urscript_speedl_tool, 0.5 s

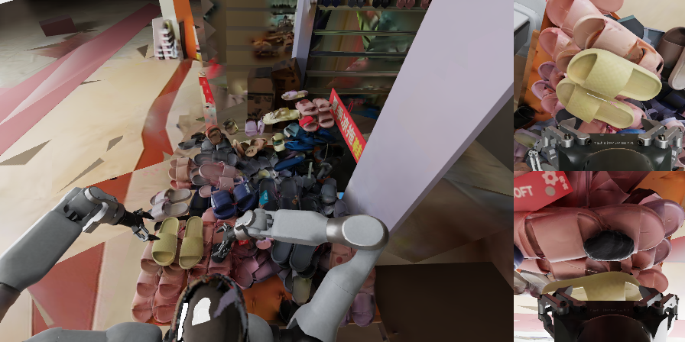R -159 947 488, -64 76 10, -6 7 -100, 101. L -381 842 495, 43 87 24, -48 0 88, 101. Camera 1274, 2 71 70, 100 -3 0

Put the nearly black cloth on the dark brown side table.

speedl(in_tool([0.071, 0.007, -0.015, 0.04, -0.10, 0.10]), a=5) # right
rq_move(0) # right
speedl(in_tool([0.000, 0.000, 0.000, 0.00, 0.00, 0.00]), a=5) # left
rq_move(0) # left
